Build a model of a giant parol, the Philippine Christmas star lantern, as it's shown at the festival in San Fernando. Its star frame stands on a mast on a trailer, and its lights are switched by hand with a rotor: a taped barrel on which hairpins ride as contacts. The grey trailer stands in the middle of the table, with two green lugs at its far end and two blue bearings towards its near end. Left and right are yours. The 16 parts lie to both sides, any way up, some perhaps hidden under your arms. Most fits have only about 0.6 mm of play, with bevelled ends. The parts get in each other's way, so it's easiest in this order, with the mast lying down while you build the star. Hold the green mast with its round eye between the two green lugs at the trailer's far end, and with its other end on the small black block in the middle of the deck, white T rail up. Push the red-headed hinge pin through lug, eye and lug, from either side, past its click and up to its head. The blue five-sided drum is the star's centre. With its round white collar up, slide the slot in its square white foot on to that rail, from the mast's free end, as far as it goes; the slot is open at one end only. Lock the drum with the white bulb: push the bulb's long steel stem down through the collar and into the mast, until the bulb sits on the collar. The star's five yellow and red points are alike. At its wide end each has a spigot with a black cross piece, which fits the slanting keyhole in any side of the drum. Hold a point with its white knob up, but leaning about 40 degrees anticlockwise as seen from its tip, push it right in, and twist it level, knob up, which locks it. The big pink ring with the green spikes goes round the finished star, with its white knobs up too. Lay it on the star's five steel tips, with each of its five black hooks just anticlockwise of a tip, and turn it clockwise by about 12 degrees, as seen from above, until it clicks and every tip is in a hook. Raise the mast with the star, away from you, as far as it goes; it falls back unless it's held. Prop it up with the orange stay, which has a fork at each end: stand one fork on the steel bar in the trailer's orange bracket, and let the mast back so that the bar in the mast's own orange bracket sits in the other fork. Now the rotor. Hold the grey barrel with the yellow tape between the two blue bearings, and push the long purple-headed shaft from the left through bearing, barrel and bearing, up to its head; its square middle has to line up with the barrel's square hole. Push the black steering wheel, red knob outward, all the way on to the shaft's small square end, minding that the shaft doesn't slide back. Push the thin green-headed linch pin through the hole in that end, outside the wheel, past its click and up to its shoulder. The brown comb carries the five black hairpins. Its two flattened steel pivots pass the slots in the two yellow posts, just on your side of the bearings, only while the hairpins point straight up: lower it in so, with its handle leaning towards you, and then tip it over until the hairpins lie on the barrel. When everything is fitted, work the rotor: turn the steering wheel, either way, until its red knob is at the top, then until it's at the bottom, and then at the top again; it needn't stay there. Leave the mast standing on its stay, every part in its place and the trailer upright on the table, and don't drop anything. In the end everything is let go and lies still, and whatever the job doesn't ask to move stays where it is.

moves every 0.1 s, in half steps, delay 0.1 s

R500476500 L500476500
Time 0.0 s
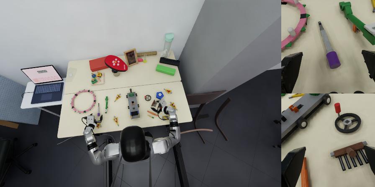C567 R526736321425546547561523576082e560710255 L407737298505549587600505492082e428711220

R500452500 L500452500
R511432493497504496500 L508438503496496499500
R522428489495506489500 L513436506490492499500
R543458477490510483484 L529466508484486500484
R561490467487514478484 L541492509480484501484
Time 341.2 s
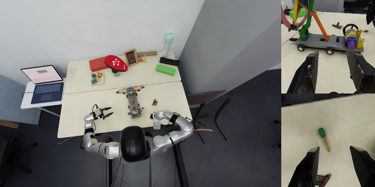C567 R525735291485599503401485497043e568672267 L444717303589515542543499410038e419699242

R513508492516478486500
R513508494516480488500
R515508494518476486500
R517510494520470484500
R511510495515478490500
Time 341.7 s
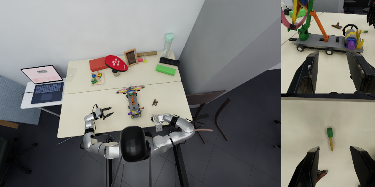C567 R528736290492599514402495478043e569672265 L445717303589515542543499410038e419699242

R507508495507490495500
R504506497
R503506494
R503506494
R503506494
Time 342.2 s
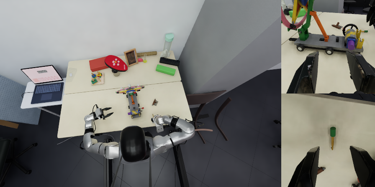C567 R528736290494598519404499471043e569672264 L445717303589515542543499410038e419699242

R502504496
R502504498
R500502498
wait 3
R500516502
R498530504
R499528506
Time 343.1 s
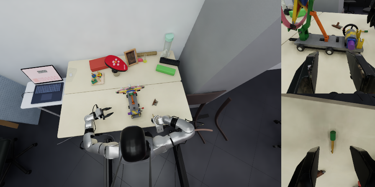C567 R529738289494598517404499471043e569673265 L445717303589515542543499410038e419699242

R501522508
R501520508
R499520506
R501516506
R501514506
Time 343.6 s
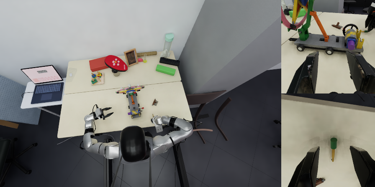C567 R528744289495598517404500471043e568676267 L445717303589515542543499410038e419699242

R499514506
R499516506
R499512504
R499506504
hold
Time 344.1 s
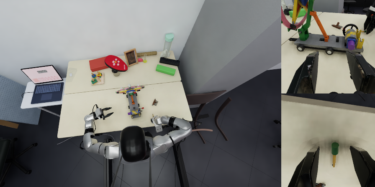C567 R528747290495598518404500472043e568678268 L445717303589515542543499410038e419699242

hold
hold
R500500502500500498460
R500500502500500498460
R500500500500500500473
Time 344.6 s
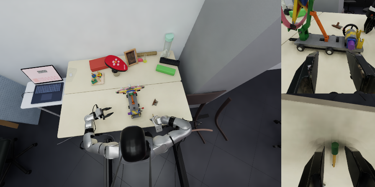C567 R528747290495598518404500471019e567679268 L445717303589515542543499410038e419699242

R502500498498500500492
R502500498498500500492
R502500500500500500492
hold
hold
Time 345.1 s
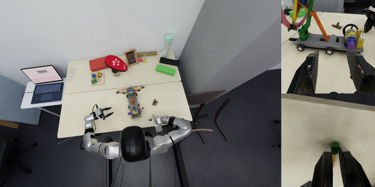C567 R528747291495598518404500471009e567678268 L445717303589515542543499410038e419699242

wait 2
R500482500
R500466500
R494456499496508503492
R488458498491514509492
R482468498486526514492
R480476499482532516492
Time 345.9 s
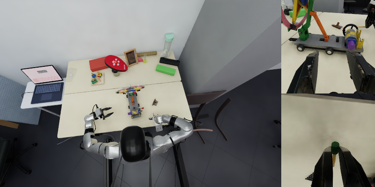C567 R528740290494599515403497477009e568675267 L445717303589515542543499410038e419699242

R479480505482538518492
R477480507482538518492
R475480509481538520492
R475480509479536520492
R472480511479536520492
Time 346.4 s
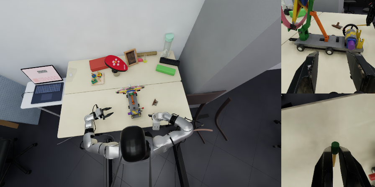C567 R524737290485599504401484505009e568674267 L445717303589515542543499410038e419699242

R472478511479536520492
R472478513479536520492
R472478513479536520492
R472476515477536519492
R472476515477536519492
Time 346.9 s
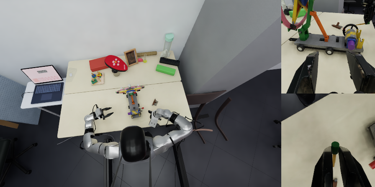C567 R520733292472596494409476534009e567674268 L445717303589515542543499410038e419699242

R472476517477536521492
R472474517477534521492
R471474519477534521492
R473474519477534521492
R473472521477534521492
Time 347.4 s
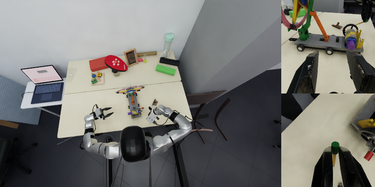C567 R515730294457589486425473561009e566675270 L445717303589515542543499410038e419699242

R473472521477532521492
R473472521475532521492
R475472521475532523492
R475472523475532523492
R477470523475530523492
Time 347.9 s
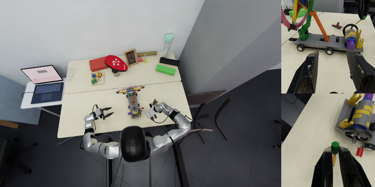C567 R510726297441579482447478582009e565676271 L445717303589515542543499410038e419699242

R477470523475530523492
R477470523475530523492
R477470525475530525492
R476470527475530525492
R476470527473530525492
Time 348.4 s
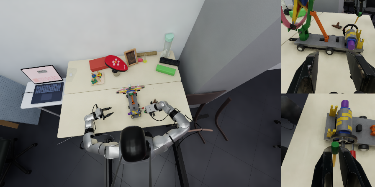C567 R506722301426565483469490595009e565677272 L445717303589515542543499410038e419699242

R476468527473528525492
R476470529472528527492
R476470529474528527492
R476472529477526525492
R477472525479522522492
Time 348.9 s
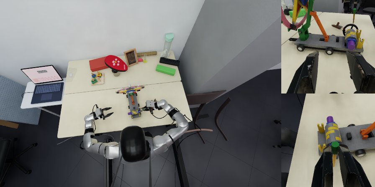C567 R502718306413547488492510599009e563680273 L445717303589515542543499410038e419699242

R479476522484518518493
R481478520486516516492
R482480518488516517492
R482480518488514517493
R482480518488514517492
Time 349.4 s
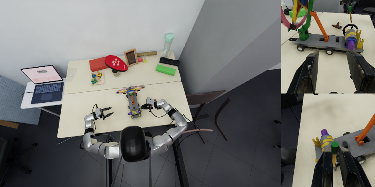C567 R499716308408538493502521598009e563682274 L445717303589515542543499410038e419699242

R486482514493508511492
R493484511497504508492
R495486507
R493484505
R493484505
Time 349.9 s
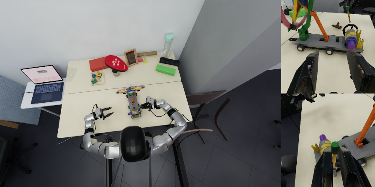C567 R498716310406534496506527596009e562683275 L445717303589515542543499410038e419699242

R495484505
R496488503
R496492501
R498496502
hold
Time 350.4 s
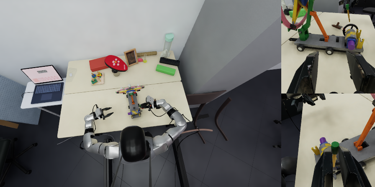C567 R497714310405532496505526596009e562683275 L445717303589515542543499410038e419699242

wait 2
R500504500
R502508498
R502514496
R503518494
R502518496
R502520496
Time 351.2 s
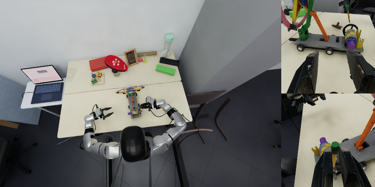C567 R497715310405531496505526596009e562684275 L445717303589515542543499410038e419699242

R505522495
R505520495
R503520494
R503522494
R503522494
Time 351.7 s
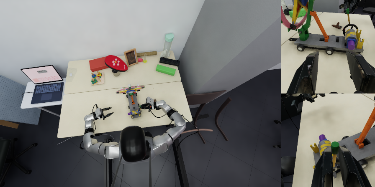C567 R497718310405531496505526596009e562685275 L445717303589515542543499410038e419699242

R504522497
R503522494
R503520494
R503518494
R503520494
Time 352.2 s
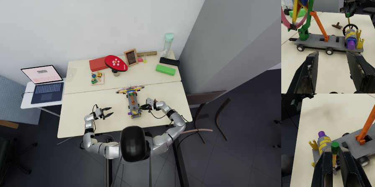C567 R497721309405531496505526596009e562687274 L445717303589515542543499410038e419699242

R503524494
R503524494
R505522495
R505522493
R503524492
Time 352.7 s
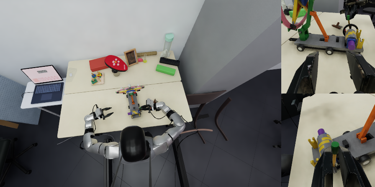C567 R497723308405530496504525597009e561688274 L445717303589515542543499410038e419699242

R503526492
R503526492499500494493
R503526492497502494493
R503526492497502494493
R505526493495502491493
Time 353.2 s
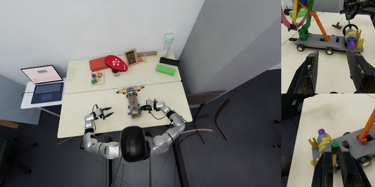C567 R497723308404529496503523597009e561689274 L445717303589515542543499410038e419699242

R500500500500500500492
hold
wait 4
R502508498499500496493
R504514497495500493493
R503516494495500493493
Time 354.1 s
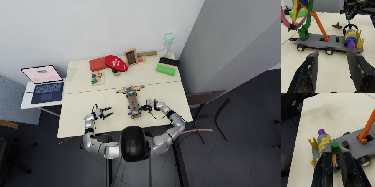C567 R497723308404529496503524597009e561689274 L445717303589515542543499410038e419699242

R503520494495500495493
R505522495
R503524492
R503528490497500496493
R503530490497500494493
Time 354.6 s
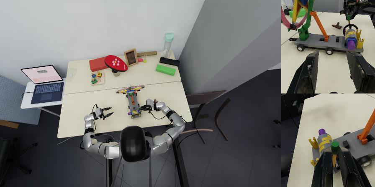C567 R497723308404528495502523597009e561689274 L445717303589515542543499410038e419699242

R503530490495500493493
R503528492493500491493
R503528492493502491493
R503528492493502491493
R503528492493502491493
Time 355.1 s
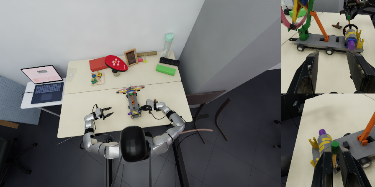C567 R497723308404527495501522598009e561690274 L445717303589515542543499410038e419699242

R505528493493502491493
R505528493493502491493
R505528493493502491493
R502510496497502496493
R500492500502500500493
R500488500
R502486502
R502482502496500498493
R503482504491500495493
R502488500492498497493
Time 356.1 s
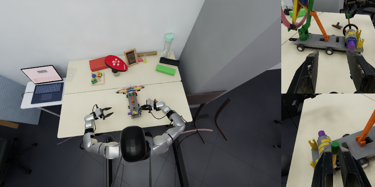C567 R497722309404529496502523597009e561688274 L445717303589515542543499410038e419699242

R502494498
hold
hold
hold
R501500504488500498493
R499502508480502497493
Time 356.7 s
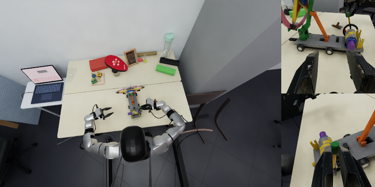C567 R497721309405529494502526597009e561687275 L445717303589515542543499410038e419699242

R498506512472502495493
R499510510470502494493
R499510510470502494493
R501512510470502494493
R499508506480500497493
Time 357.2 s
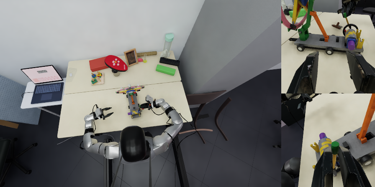C567 R496721311405531490504543590009e558687278 L445717303589515542543499410038e419699242

R502506502490500499493
hold
hold
hold
R500504498
R498504498498500500493
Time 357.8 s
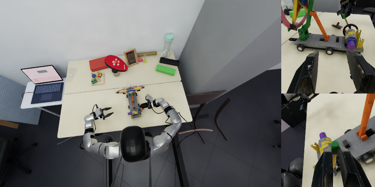C567 R497722312406531488504548588009e556688279 L445717303589515542543499410038e419699242

R499506496
R499506496
R501508496
R501508496
R501506496
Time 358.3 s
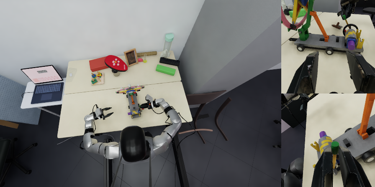C567 R497723311406531488505549587009e556688279 L445717303589515542543499410038e419699242

R498504498
R498504498
R500504498
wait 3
R500502498
R502504496
R502506496
R502508496
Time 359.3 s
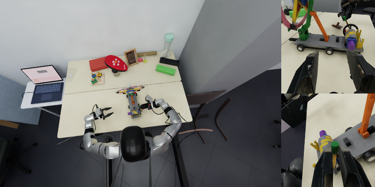C567 R496724311405530488505549587009e556688279 L445717303589515542543499410038e419699242

R503510494
R503510494
R503512492
R503510492
R503510492
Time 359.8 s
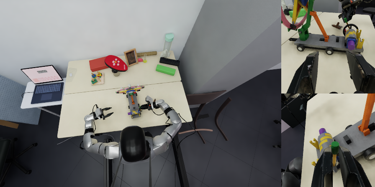C567 R497726310405530488505549587009e557689278 L445717303589515542543499410038e419699242

R503510492
R505508493
R505508493
R503508494
R503508494
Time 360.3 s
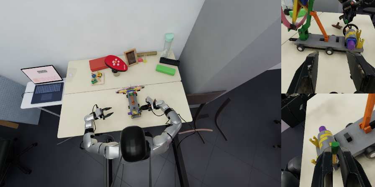C567 R497727309405530489504548588009e557690278 L445717303589515542543499410038e419699242

R505508495
R503508494
R503508494
R505508495
R503508494
R503506494
R502506496
R502506496496498498520
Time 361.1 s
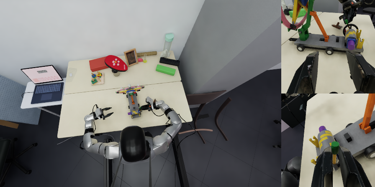C567 R497727309405529489504547588009e557690278 L445717303589515542543499410038e419699242

R502506496496498498520
R502502498498500500515
R498496504
R498494504
R499496504
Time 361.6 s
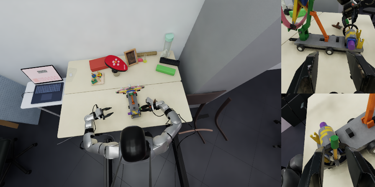C567 R498729308406531487504550587028e557690278 L445717303589515542543499410038e419699242

R499496504
R499496504
R500496502
R500496502
R500496502
hold
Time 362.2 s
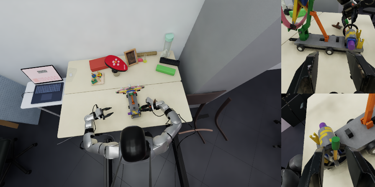C567 R498728308406531487504549587028e557690278 L445717303589515542543499410038e419699242

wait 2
R516494502
R532490502
R541490507498508500500
R541494509496516501500
R529502512496528503500
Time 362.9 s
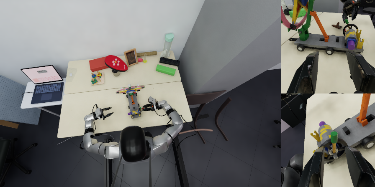C567 R503727309405531490507550587028e559689276 L445717303589515542543499410038e419699242

R516508514495536505500
R508512517495540505500
R508512519495542505500
R510512519495542505500
R510512519496542503500
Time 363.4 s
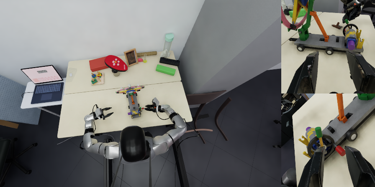C567 R508730312406529516530554579028e564690270 L445717303589515542543499410038e419699242

R510512519496542503500
R510512519496544503500
R512512518496544503500
R514512518494544503500
R516510516494542503500
